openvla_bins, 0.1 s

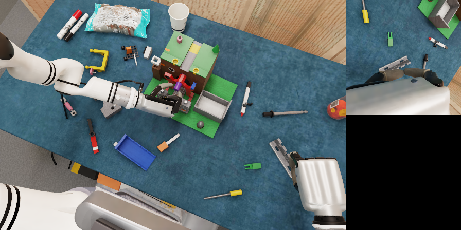R 297 129 569, -5 -8 100, -13 -99 -8, 0, tips -4 84 120, -1 111 126, -9 86 77, -27 86 72, -46 90 69. L 7 -82 725, 56 -68 47, 70 70 17, 25, tips -2 72 134, 0 121 141, 10 86 85, 28 87 81, 46 93 78. Camera 767, 0 -30 -95

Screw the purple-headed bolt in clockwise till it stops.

128 128 128 128 128 128 0 128 128 128 128 128 128 128 128 128 128 128 128 128 128 128 129 127 129 128 128 128 89 128 128 128 128 128 128 128 128 128 128 128 128 128 128 128
